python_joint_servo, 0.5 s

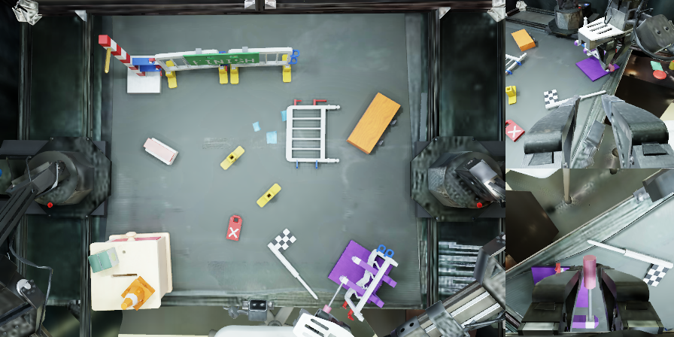R joints 42 19 -3 -1 73 -16, -297 -144 113, 0 1 -100, 51 86 1, 13. L joints -61 30 -12 75 82 -108, -330 47 213, 43 -86 -28, -89 -45 2, 21. Camera 8 -8 853, 2 3 -100, 0 -100 -3
right.servo_j([0.739, 0.329, -0.056, -0.009, 1.276, -0.276])
right.gripper.move(0.013)
left.servo_j([-1.059, 0.523, -0.216, 1.305, 1.438, -1.890])
left.gripper.move(0.021)

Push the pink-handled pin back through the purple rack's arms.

right.servo_j([0.725, 0.293, 0.005, -0.007, 1.264, -0.283])
right.gripper.move(0.000)
left.gripper.move(0.022)
